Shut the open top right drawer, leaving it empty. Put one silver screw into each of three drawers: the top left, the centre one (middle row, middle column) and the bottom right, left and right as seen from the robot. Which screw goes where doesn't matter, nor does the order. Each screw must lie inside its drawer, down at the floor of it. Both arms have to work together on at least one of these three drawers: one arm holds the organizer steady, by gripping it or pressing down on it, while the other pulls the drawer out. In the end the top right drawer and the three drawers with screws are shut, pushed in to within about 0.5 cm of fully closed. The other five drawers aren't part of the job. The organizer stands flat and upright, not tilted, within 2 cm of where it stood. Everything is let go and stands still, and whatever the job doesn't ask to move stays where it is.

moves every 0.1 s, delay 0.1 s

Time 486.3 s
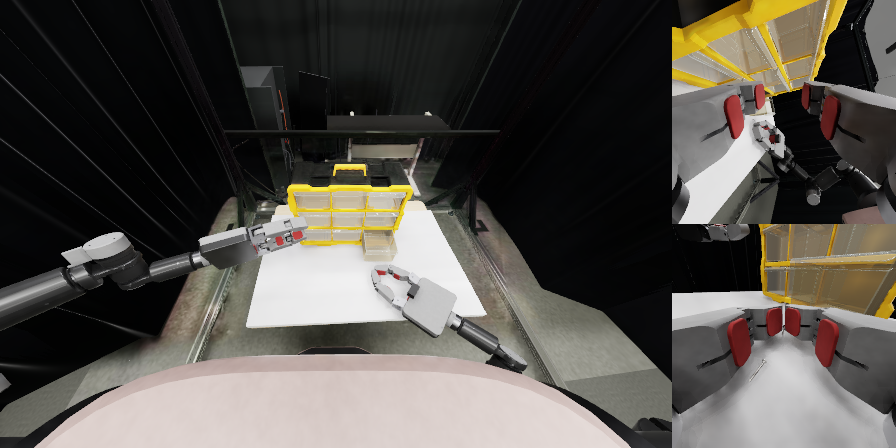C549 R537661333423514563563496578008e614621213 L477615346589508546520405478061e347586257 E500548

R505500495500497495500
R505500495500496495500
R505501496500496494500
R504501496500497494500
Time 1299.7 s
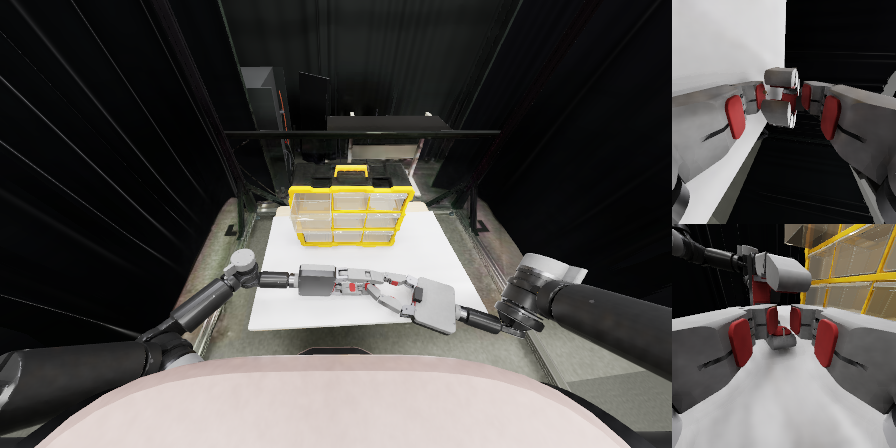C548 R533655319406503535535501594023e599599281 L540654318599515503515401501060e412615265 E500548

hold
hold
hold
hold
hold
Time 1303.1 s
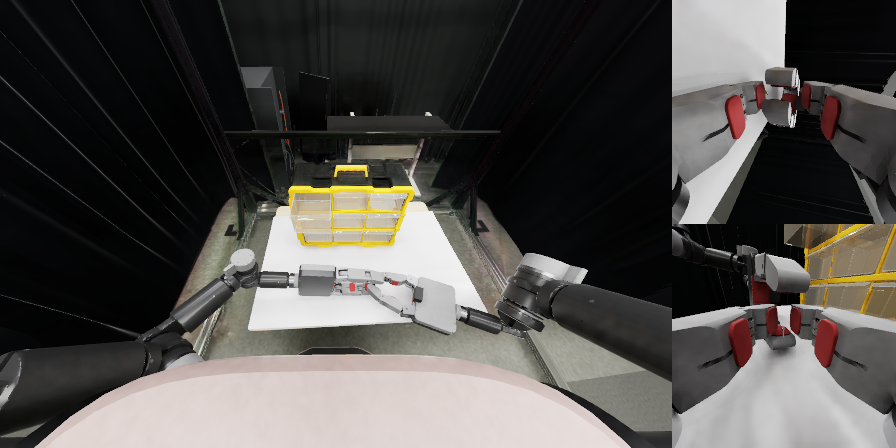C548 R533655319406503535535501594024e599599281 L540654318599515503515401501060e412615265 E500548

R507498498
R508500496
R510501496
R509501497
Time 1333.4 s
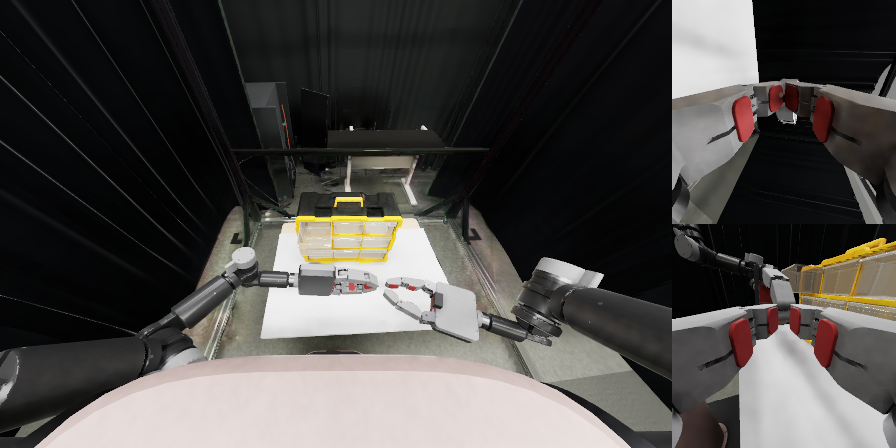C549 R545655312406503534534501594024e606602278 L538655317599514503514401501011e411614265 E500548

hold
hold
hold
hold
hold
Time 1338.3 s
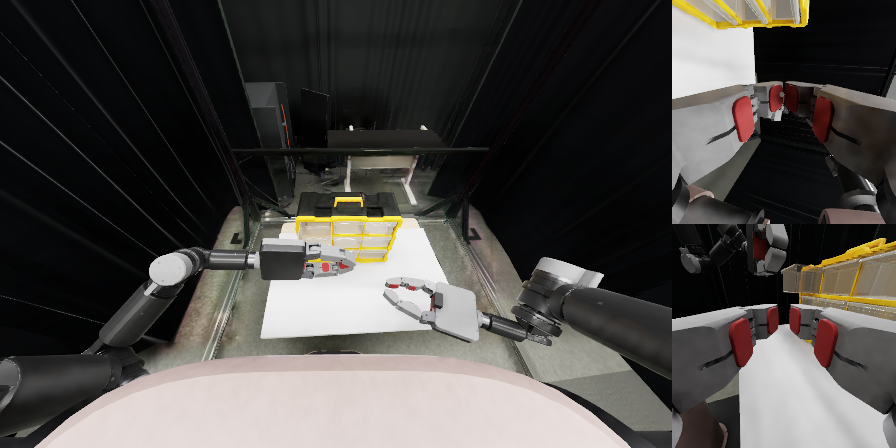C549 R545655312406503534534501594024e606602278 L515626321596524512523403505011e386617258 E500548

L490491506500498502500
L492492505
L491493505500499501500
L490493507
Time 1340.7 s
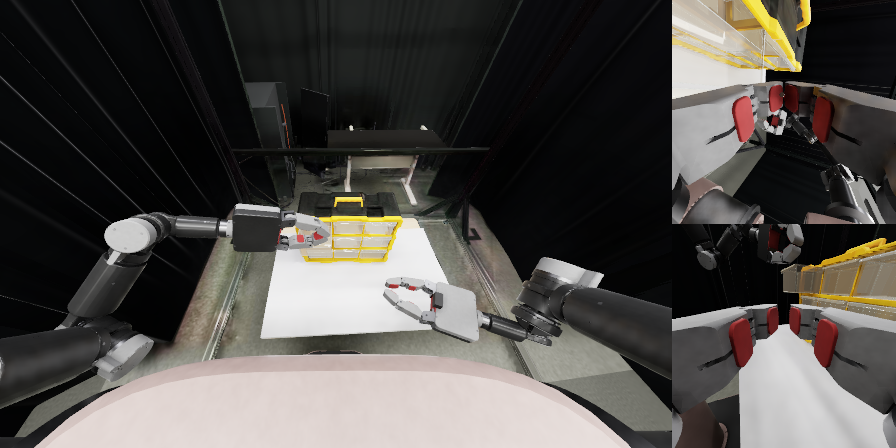C549 R545655312406503534534501594024e606602278 L496618341592534522533406509011e378606269 E500548

L497500507
L498500505
L498500504
L498500504
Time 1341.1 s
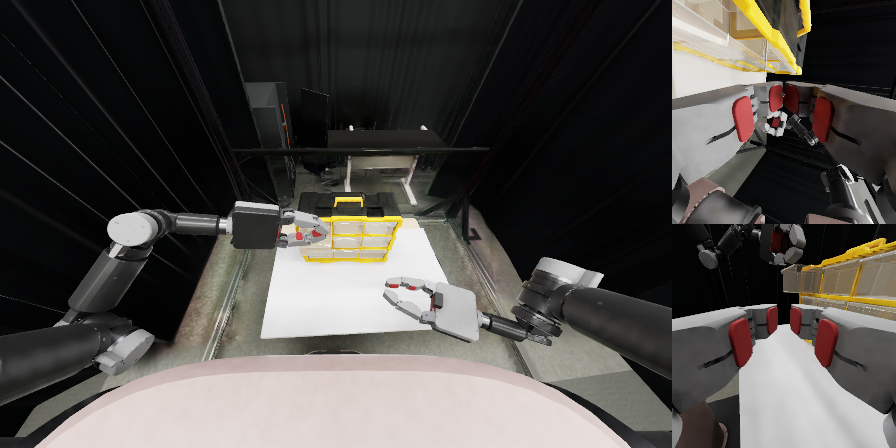C549 R545655312406503534534501594024e606602278 L495618344591534522533406509011e378605270 E500548

L499500505
L499500505
L499500504
L499500503
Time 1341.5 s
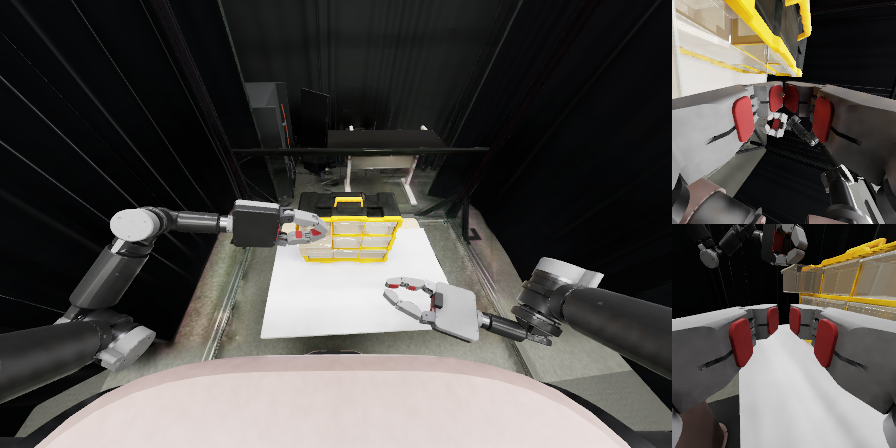C549 R545655312406503534534501594024e606602278 L494619346591534522533406509011e379604271 E500548

L499500503
L499500503
L499500503
L499499502
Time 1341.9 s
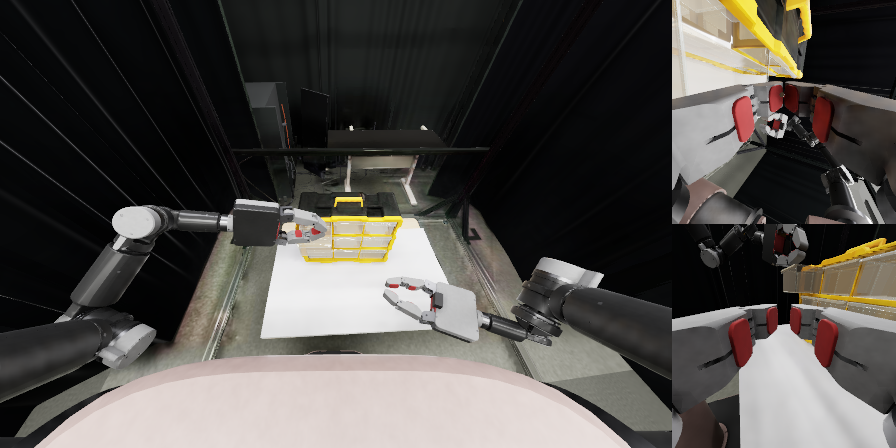C549 R545655312406503534534501594024e606602278 L494619347591534522533406509011e379604272 E500548

L499499502
L499500502
L499500502
L500500502
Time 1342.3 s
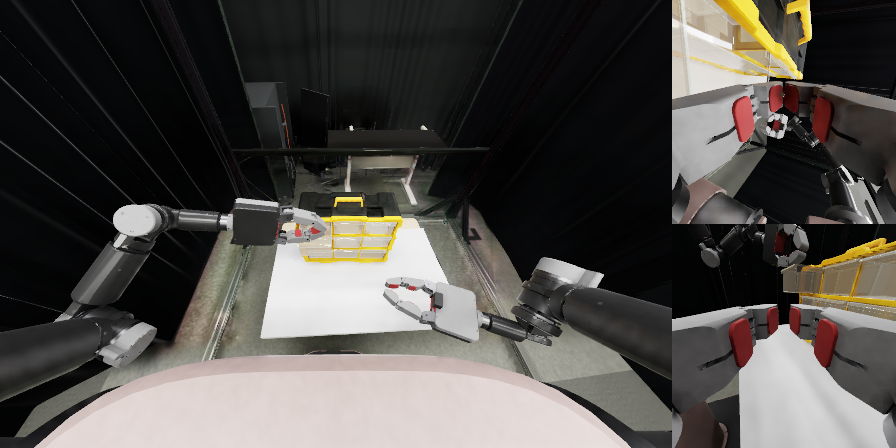C549 R545655312406503534534501594024e606602278 L493619348591534522533406509011e379603272 E500548

L500500503
L499500503
L499500502
L499500502
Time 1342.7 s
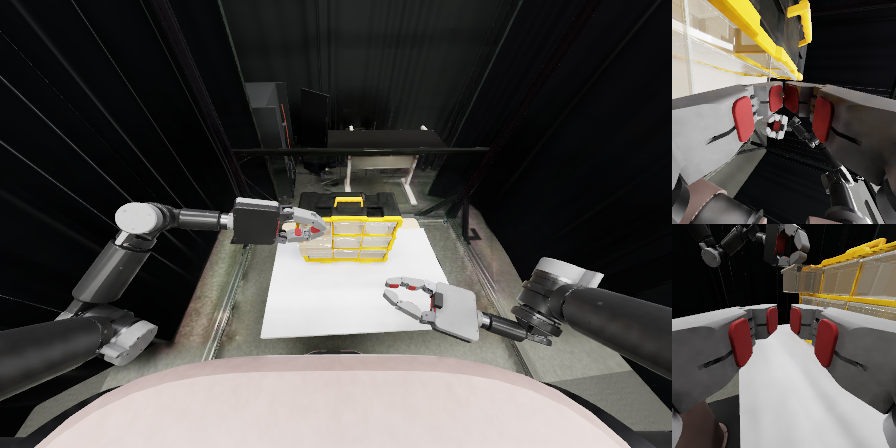C549 R545655312406503534534501594024e606602278 L493619349591534522533406509011e379603273 E500548

L499499502
hold
hold
hold
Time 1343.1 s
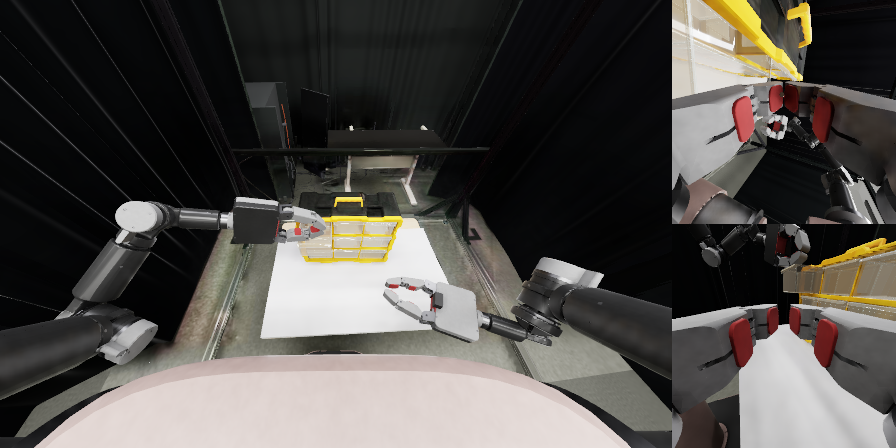C549 R545655312406503534534501594024e606602278 L493619349591534522533406509011e379603273 E500548

hold
hold
hold
hold
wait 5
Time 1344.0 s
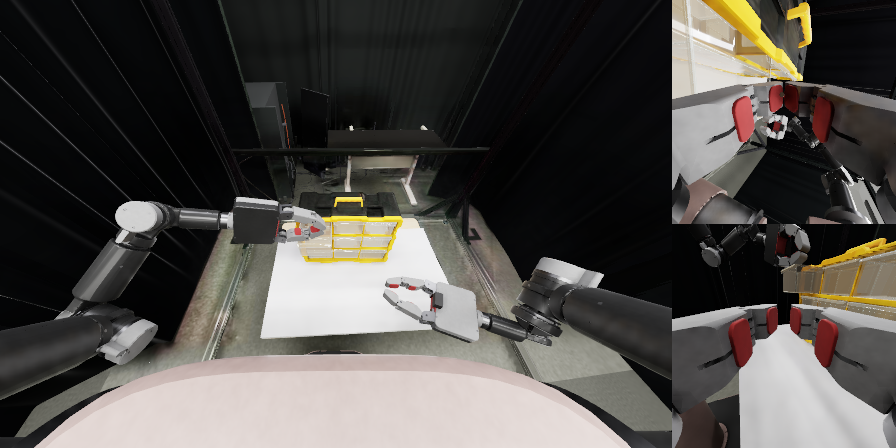C549 R545655312406503534534501594024e606602278 L493619349591534522533406509011e379603273 E500548

hold
hold
hold
hold
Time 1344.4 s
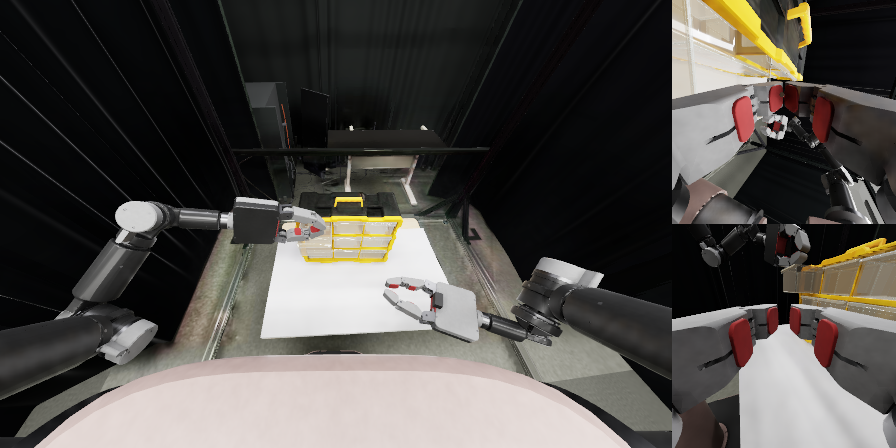C549 R545655312406503534534501594024e606602278 L493619349591534522533406509011e379603273 E500548

hold
hold
hold
hold
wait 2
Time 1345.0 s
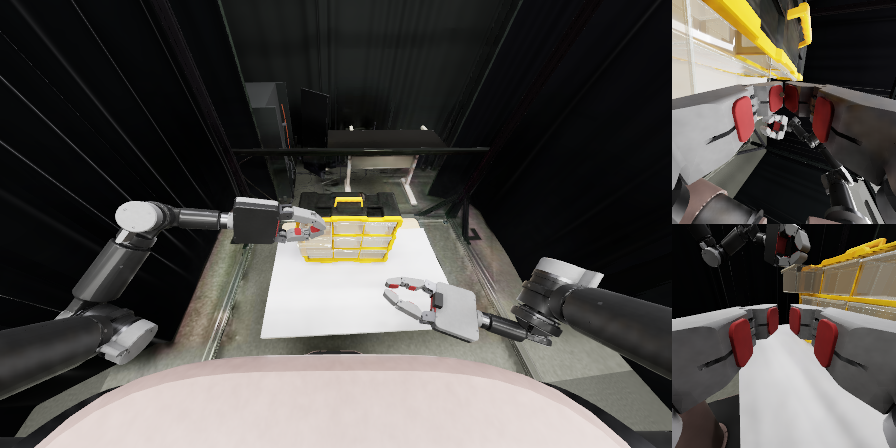C549 R545655312406503534534501594024e606602278 L493619349591534522533406509011e379603273 E500548

hold
hold
hold
hold
hold
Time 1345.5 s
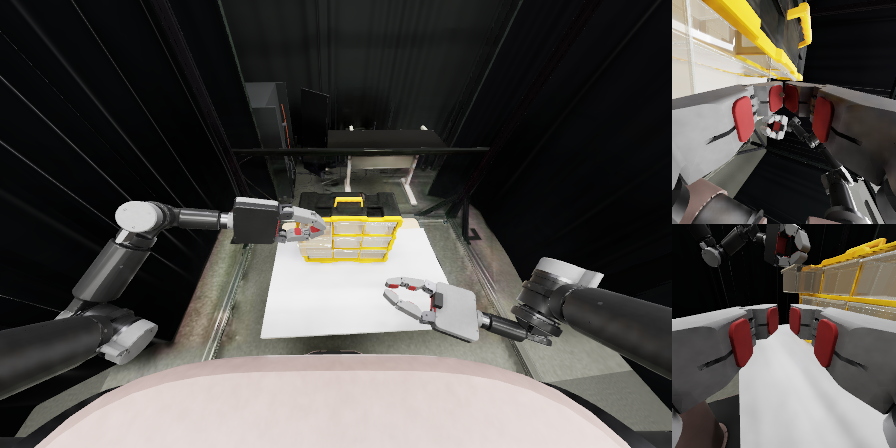C549 R545655312406503534534501594024e606602278 L493619349591534522533406509011e379603273 E500548

hold
hold
hold
hold
hold
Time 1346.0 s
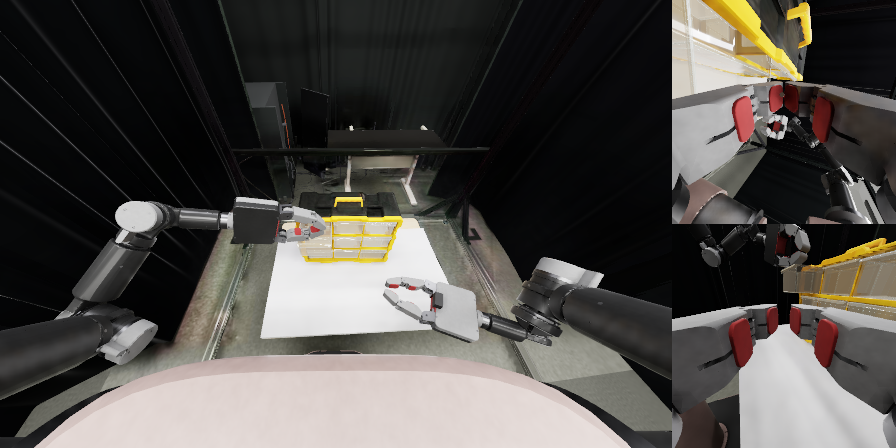C549 R545655312406503534534501594024e606602278 L493619349591534522533406509011e379603273 E500548

hold
hold
hold
hold
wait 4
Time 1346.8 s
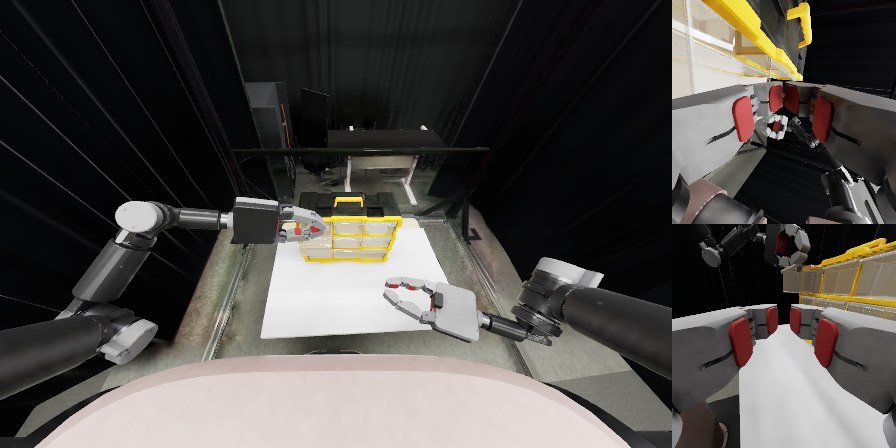C549 R545655312406503534534501594024e606602278 L493619349591534522533406509011e379603273 E500548

hold
hold
hold
hold
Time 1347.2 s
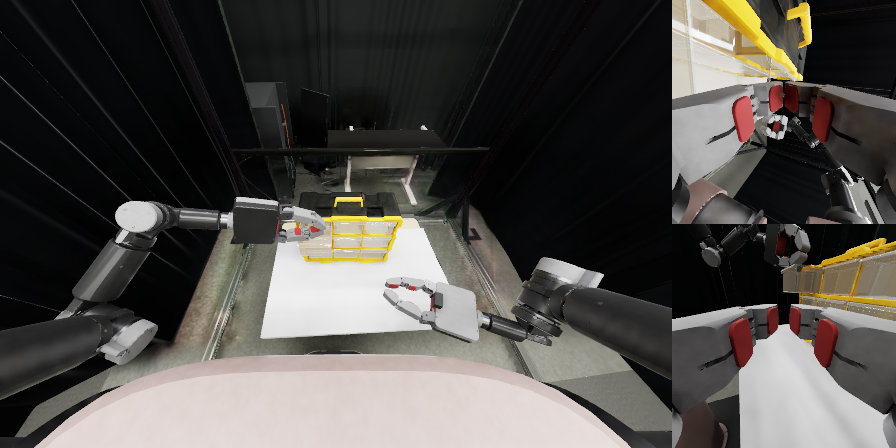C549 R545655312406503534534501594024e606602278 L493619349591534522533406509011e379603273 E500548

hold
hold
hold
hold
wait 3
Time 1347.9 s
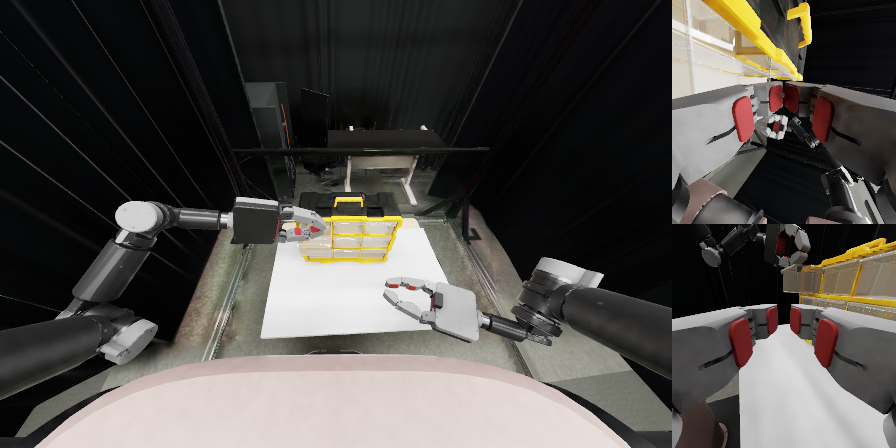C549 R545655312406503534534501594024e606602278 L493619349591534522533406509011e379603273 E500548

hold
hold
hold
hold
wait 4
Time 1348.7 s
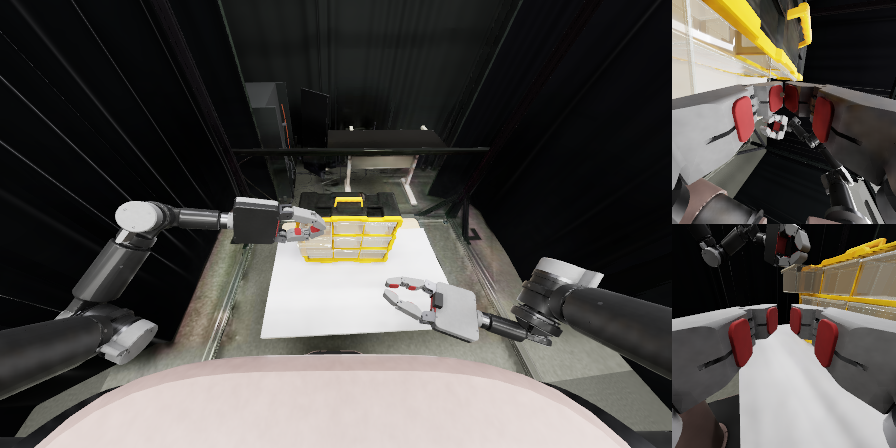C549 R545655312406503534534501594024e606602278 L493619349591534522533406509011e379603273 E500548

hold
hold
hold
hold
hold
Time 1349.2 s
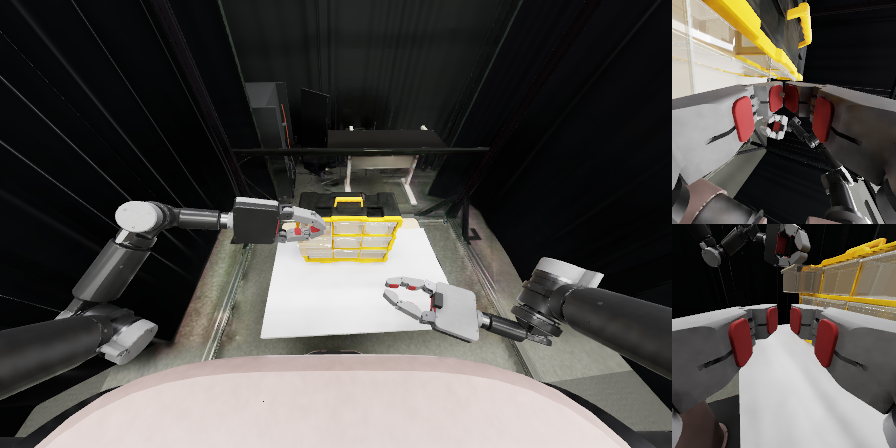C549 R545655312406503534534501594024e606602278 L493619349591534522533406509011e379603273 E500548

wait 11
L500501500500500501500
L500502500500500502500
L500503500499500505500
L500504500498501507500
L500506500500501510500
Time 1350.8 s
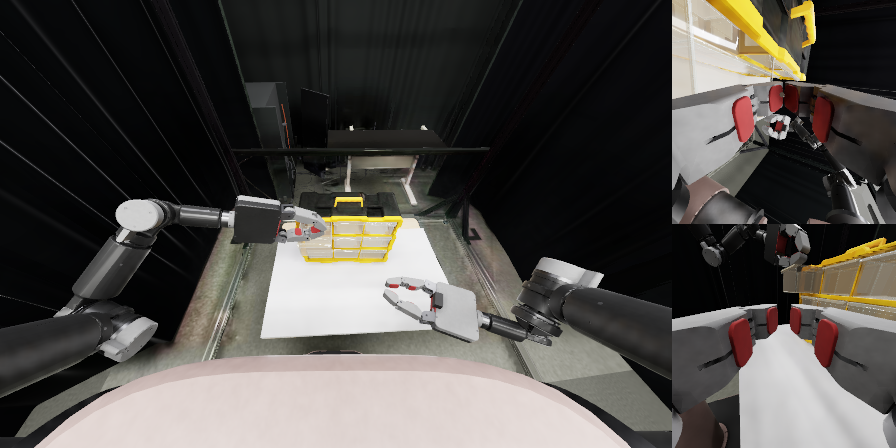C549 R545655312406503534534501594024e606602278 L493620349590539521537408510011e379601275 E500548

L500508500501501513500
L500508499502502514500
L500508500502501514500
L500507500502501514500
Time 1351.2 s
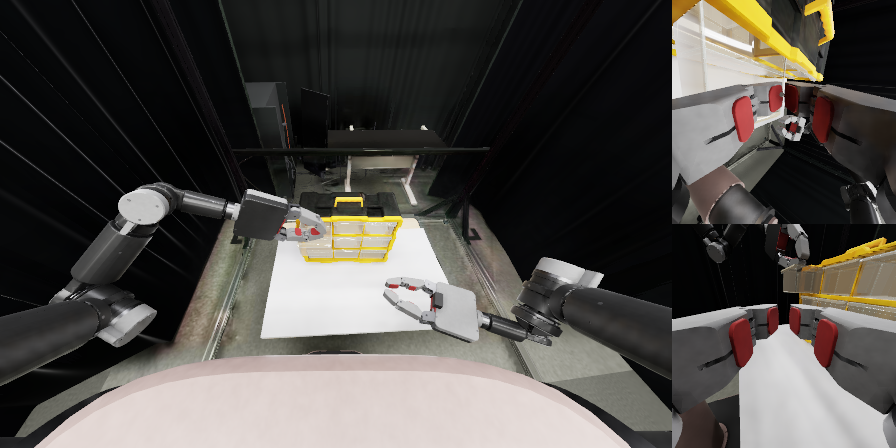C549 R545655312406503534534501594024e606602278 L492625349581555520554417509011e381594282 E500548

L500507500503501514500
L500508501503501515500
L500509500502502515500
L500508500502502514500
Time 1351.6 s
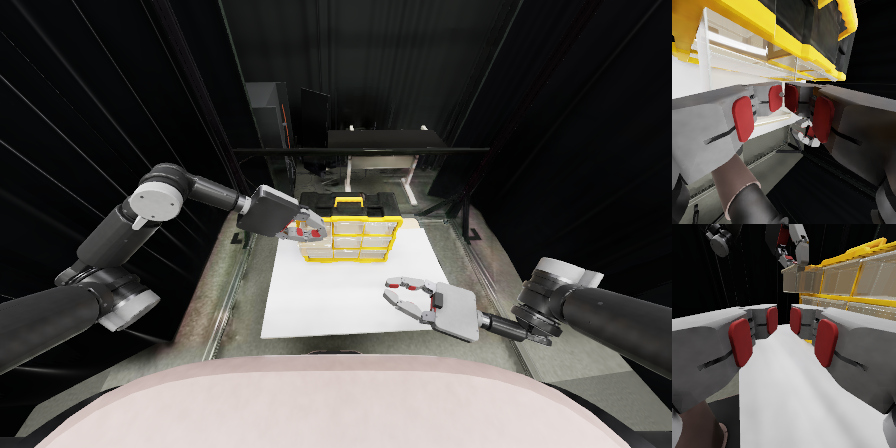C549 R545655312406503534534501594024e606602278 L492629349568571521571430506011e386585289 E500548

L499507500502501513500
L499505500502501510500
L499505500502501509500
L499506500502500508500
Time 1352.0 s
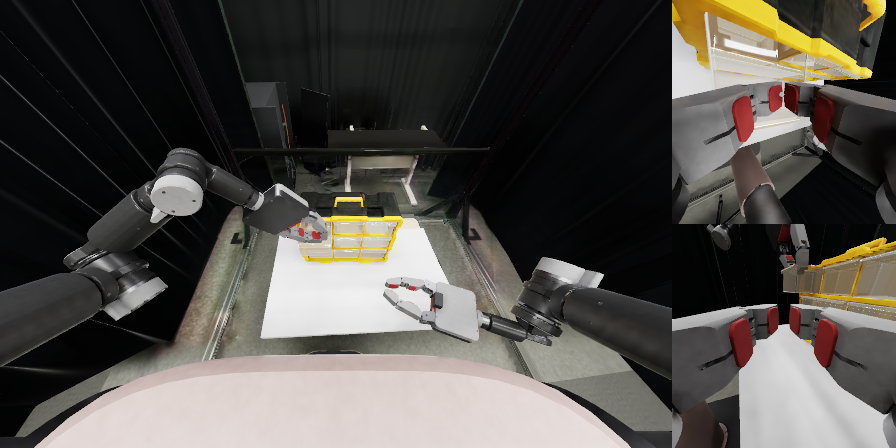C549 R545655312406503534534501594024e606602278 L491633349554581522583444503011e394578294 E500548

L499505500501500507500e519497503
L499504500501501507500e521499502
L501502500501501505500
L500502500501500504500
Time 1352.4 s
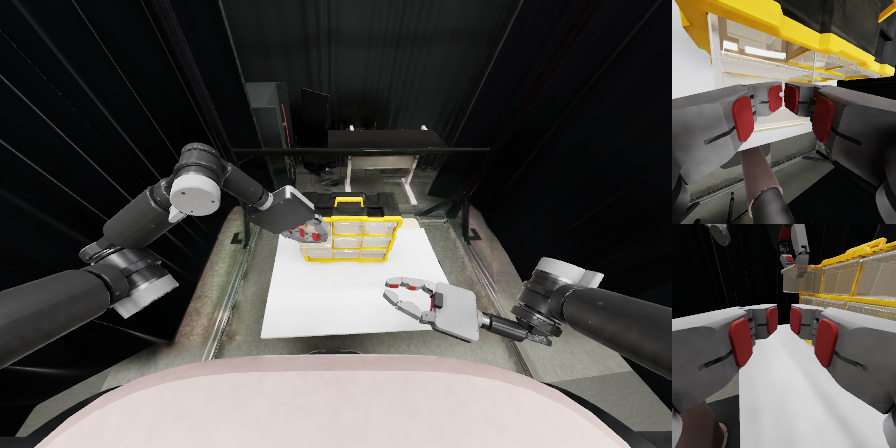C549 R545655312406503534534501594024e606602278 L490635349546586523588453502011e401576295 E500548

L499503500501500504500
L499503499500500504500
L499502500500500504500e516503498
L499502500501500504500e517506497
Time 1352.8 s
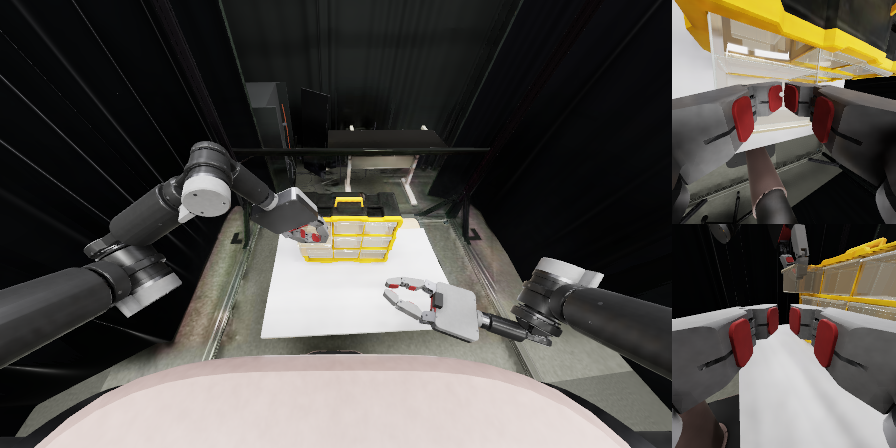C549 R545655312406503534534501594024e606602278 L489636349540589524591458502011e404574296 E500548

L501502498
L500502499500500502500
L499502500500500503500
L499501501501500503500
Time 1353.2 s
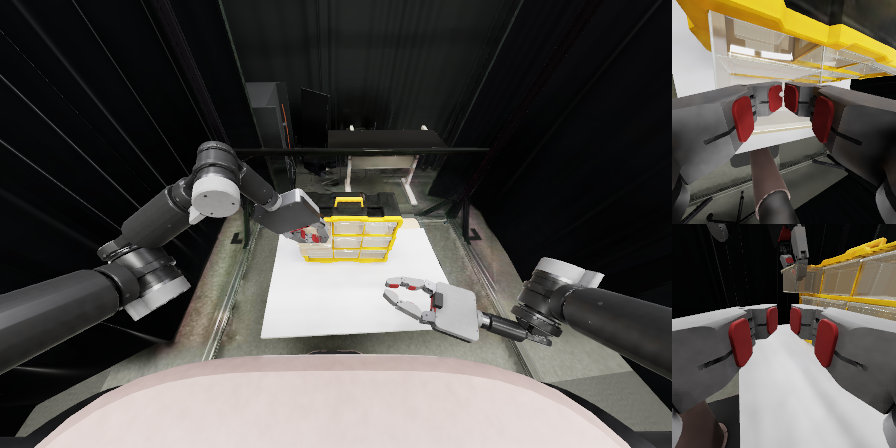C549 R545655312406503534534501594024e606602278 L489638349537590524592462502011e409575295 E500548

Le511505497
L500500500500500502500e513505497
L501501498500500502500
L500501499500500503500
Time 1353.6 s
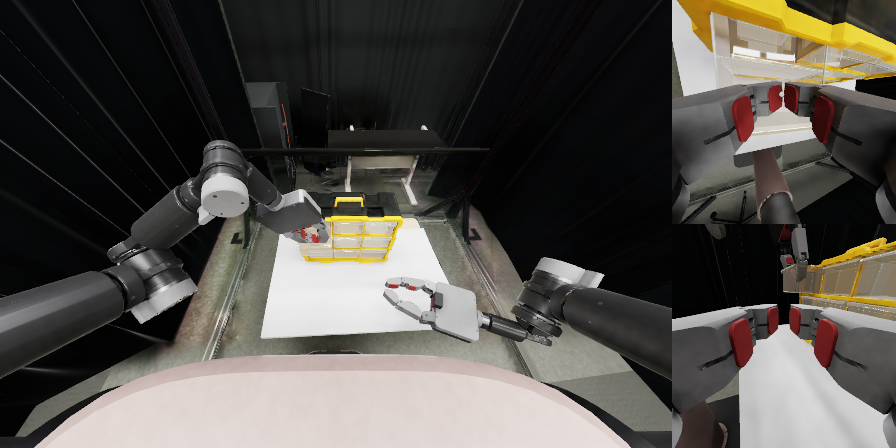C549 R545655312406503534534501594024e606602278 L488638349533591525594465502011e413576295 E500548

L499501500500500503500
L499501500501500503500
L499501500501500503500e510501498
L499501500500500503500e511500498
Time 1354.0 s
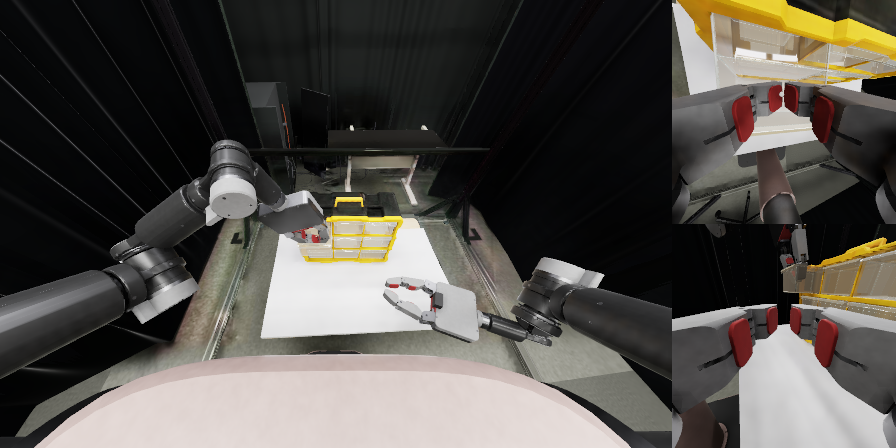C549 R545655312406503534534501594024e606602278 L488639349529592526595470501011e415574295 E500548

L500500499500500503500
hold
hold
hold
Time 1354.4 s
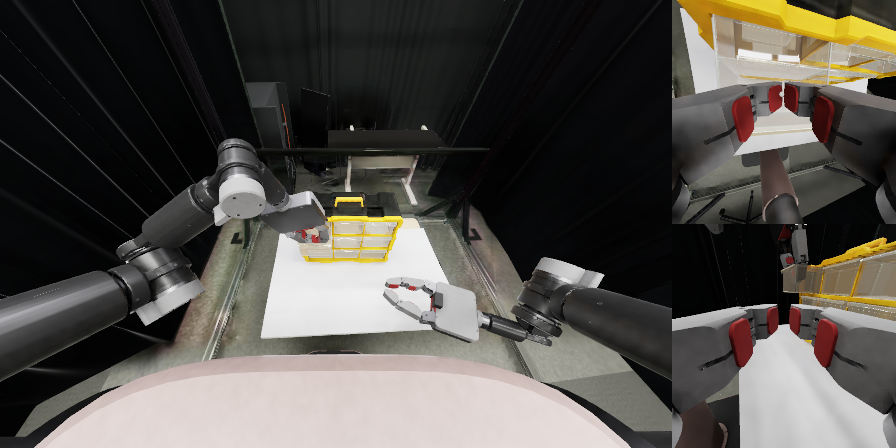C549 R545655312406503534534501594024e606602278 L488639349526593526596473501011e418574294 E500548

hold
hold
hold
hold
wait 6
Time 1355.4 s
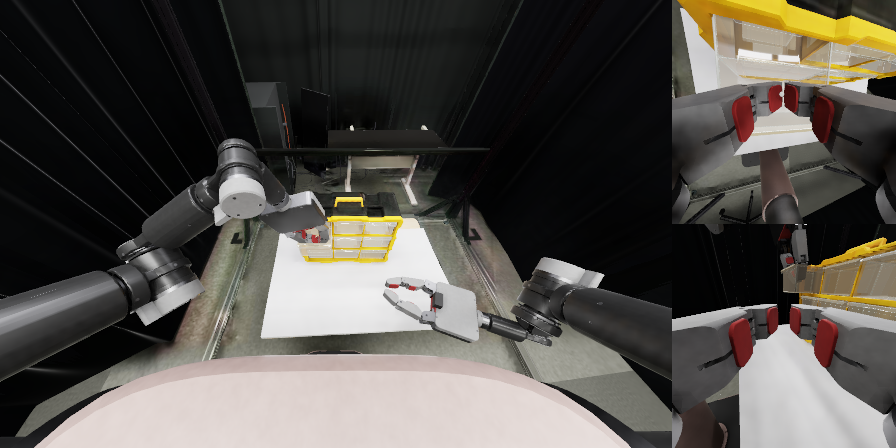C549 R545655312406503534534501594024e606602278 L488639349526593526596473501011e418574294 E500548

hold
hold
hold
hold
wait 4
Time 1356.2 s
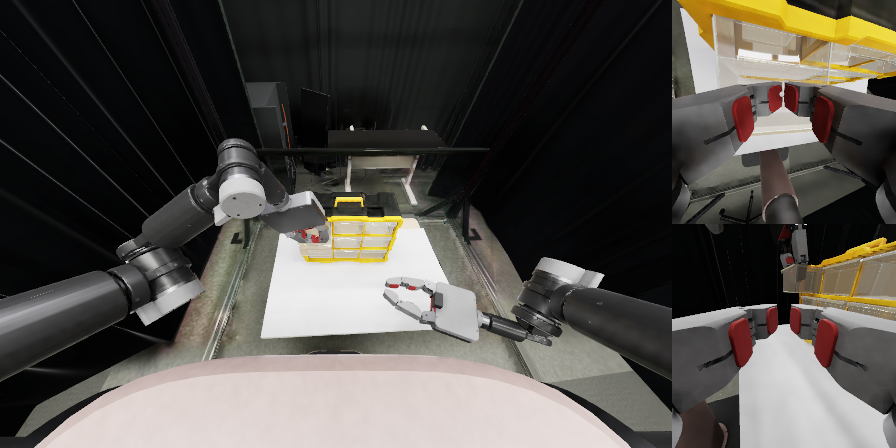C549 R545655312406503534534501594024e606602278 L488639349526593526596473501011e418574294 E500548

hold
hold
hold
hold
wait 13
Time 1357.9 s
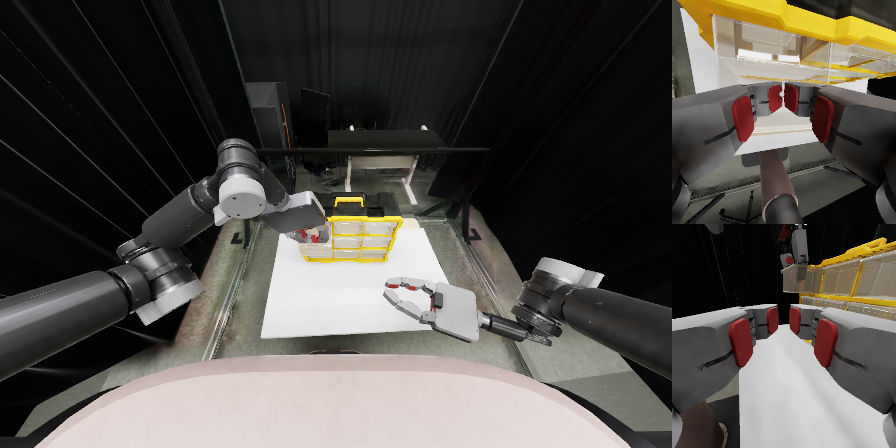C549 R545655312406503534534501594024e606602278 L488639349526593526596473501011e418574294 E500548

hold
hold
hold
hold
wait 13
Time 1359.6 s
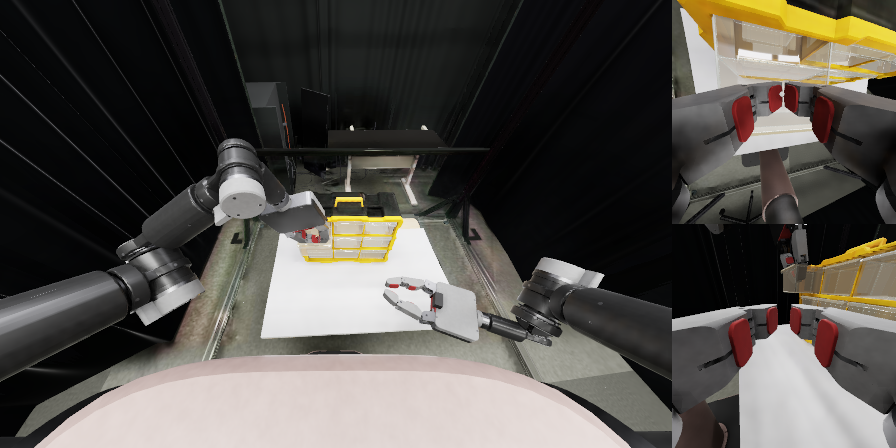C549 R545655312406503534534501594024e606602278 L488639349526593526596473501011e418574294 E500548

hold
hold
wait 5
L500500500500500500509
L500499500500500500509
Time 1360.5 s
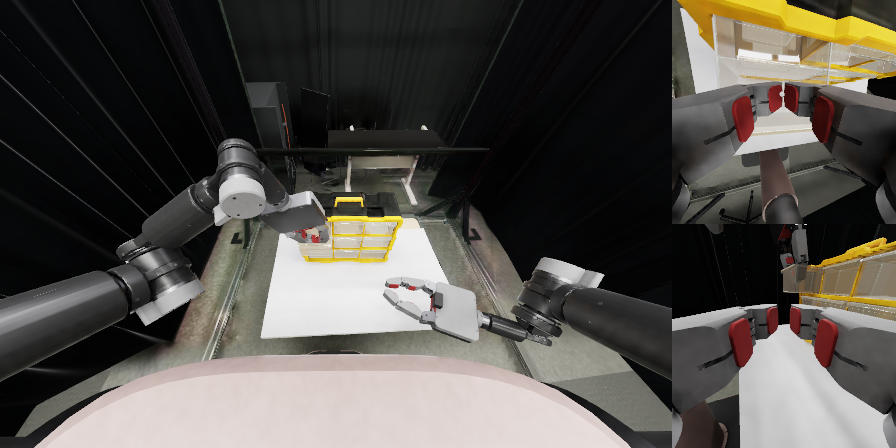C549 R545655312406503534534501594023e606602278 L488639349526593526596473501017e418574294 E500548

hold
L500498500
hold
hold
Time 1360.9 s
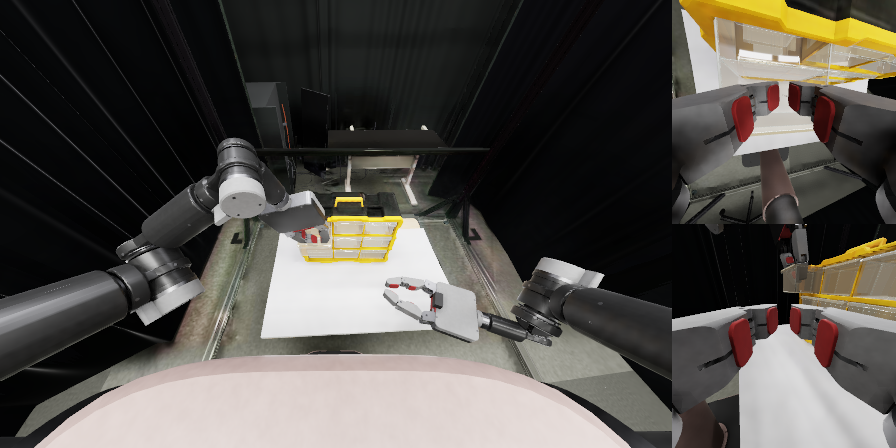C549 R545655312406503534534501594024e606602278 L487639349526593526596473501020e418574294 E500548

hold
hold
hold
hold
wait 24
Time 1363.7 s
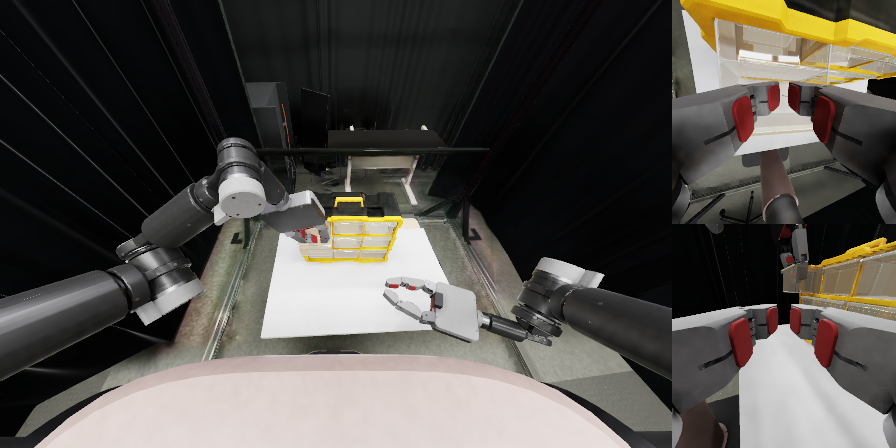C549 R545655312406503534534501594024e606602278 L487639349526593526596473501020e418573294 E500548

hold
hold
hold
hold
hold
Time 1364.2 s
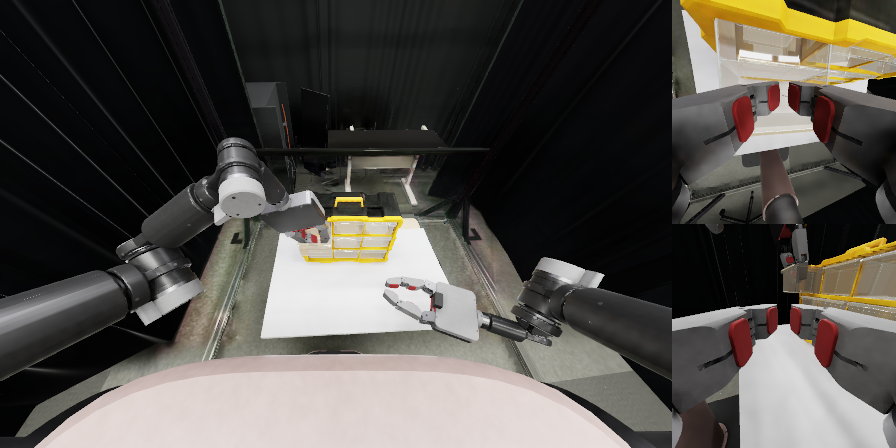C549 R545655312406503534534501594024e606602278 L487639349526593526596473501020e418573294 E500548

hold
hold
hold
hold
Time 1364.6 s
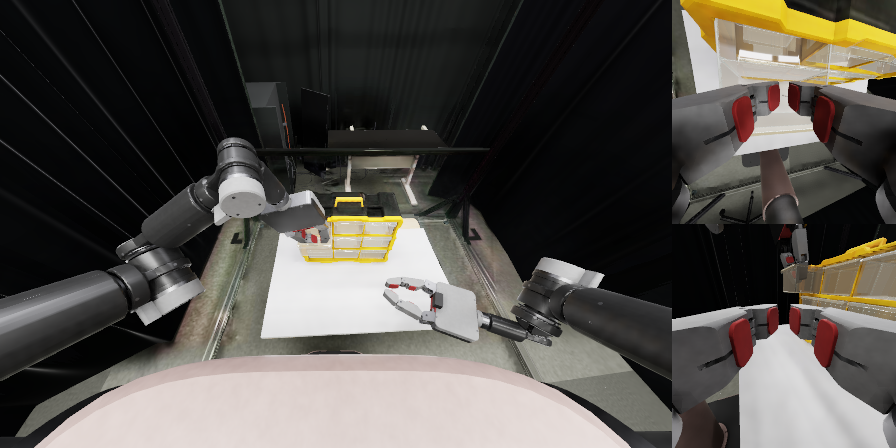C549 R545655312406503534534501594024e606602278 L487639349526593526596473501020e418573294 E500548

hold
hold
hold
hold
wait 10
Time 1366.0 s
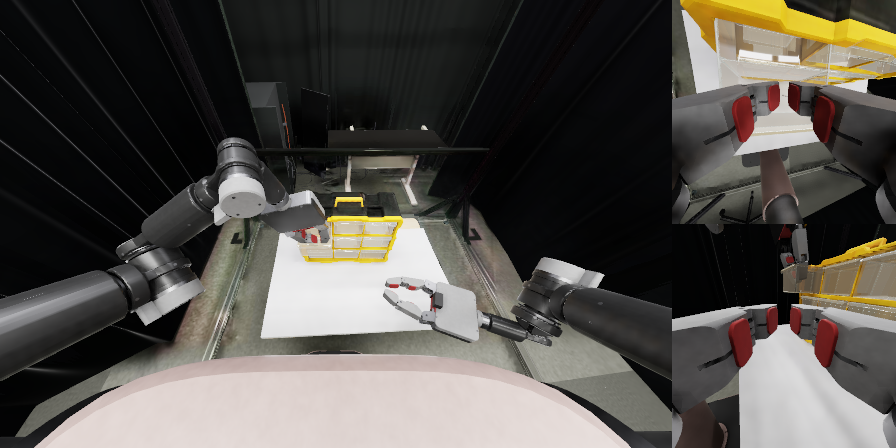C549 R545655312406503534534501594024e606602278 L487639349526593526596473501020e418573294 E500548

hold
hold
hold
hold
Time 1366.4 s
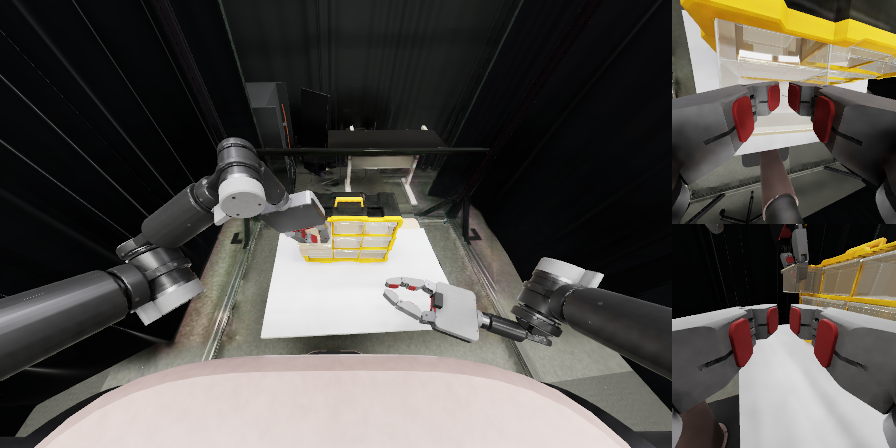C549 R545655312406503534534501594024e606602278 L487639349526593526596473501020e418573294 E500548

hold
hold
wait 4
L500494500
L499488500
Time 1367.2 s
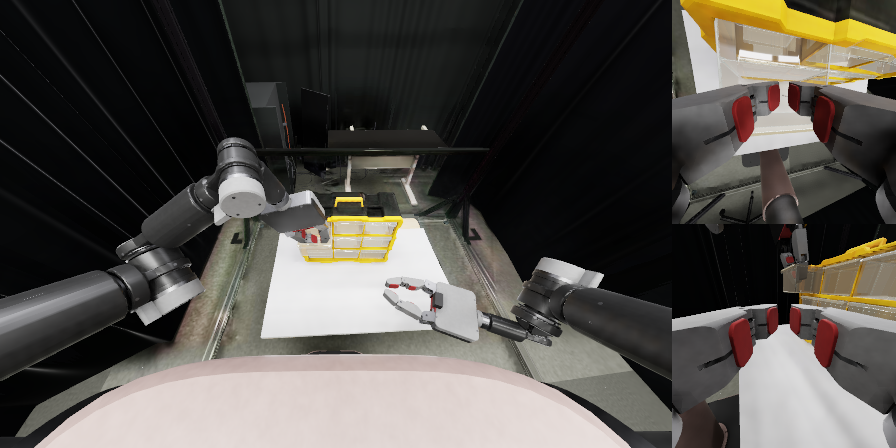C549 R545655312406503534534501594024e606602278 L487638349526593526596473501020e419573294 E500548

L500486500
L500486500
L499486500500501499500
L499485500
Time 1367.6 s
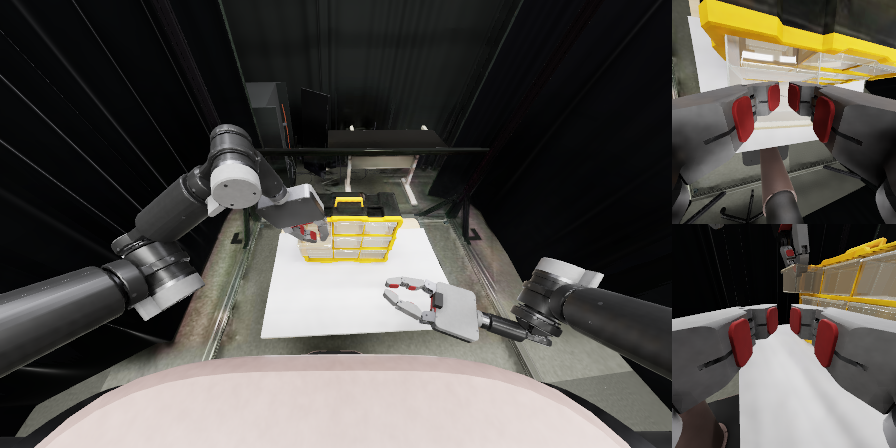C549 R545655312406503534534501594024e606602278 L487632349526593526596473501020e419569295 E500548

L500488500
L500488499500500499500
L499486498
L499485498501500498500
